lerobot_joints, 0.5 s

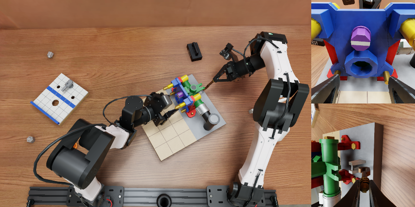R joints -11 138 120 -89 -45 -41, 426 -208 105, -8 72 -68, 35 -62 -70, 14. L joints -27 104 30 54 31 11, 323 -27 103, 46 -84 -29, -88 -48 -1, 60. Camera 25 33 888, 36 0 -93, 0 -100 0
{"right_j1.pos": -11.2, "right_j2.pos": 138.3, "right_j3.pos": 119.7, "right_j4.pos": -89.0, "right_j5.pos": -44.7, "right_j6.pos": -41.0, "right_grip.pos": 15, "left_j1.pos": -27.5, "left_j2.pos": 103.8, "left_j3.pos": 30.4, "left_j4.pos": 54.1, "left_j5.pos": 30.8, "left_j6.pos": 11.0, "left_grip.pos": 64}

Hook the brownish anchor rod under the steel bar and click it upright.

{"right_j1.pos": -11.2, "right_j2.pos": 138.3, "right_j3.pos": 119.7, "right_j4.pos": -89.0, "right_j5.pos": -44.7, "right_j6.pos": -41.0, "right_grip.pos": 0, "left_j1.pos": -27.6, "left_j2.pos": 105.5, "left_j3.pos": 32.3, "left_j4.pos": 54.5, "left_j5.pos": 30.8, "left_j6.pos": 10.2, "left_grip.pos": 65}
